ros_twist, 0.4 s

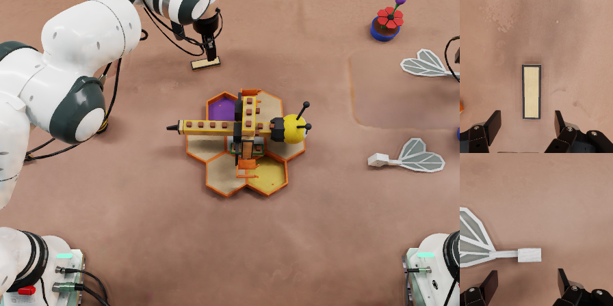R 541 -699 99, 17 -29 -94, -21 -94 25, 76. L 623 97 78, -1 0 -100, 98 22 -1, 69. Camera -89 19 1042, 36 1 -93, 0 -100 -2

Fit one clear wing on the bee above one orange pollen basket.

right_twist: {linear: {x: 0.016, y: -0.024, z: -0.070}, angular: {x: 0.06, y: 0.02, z: -0.05}}
right_gripper: {position: 0.076}
left_twist: {linear: {x: 0.003, y: 0.002, z: -0.068}, angular: {x: 0.02, y: 0.01, z: -0.01}}
left_gripper: {position: 0.069}
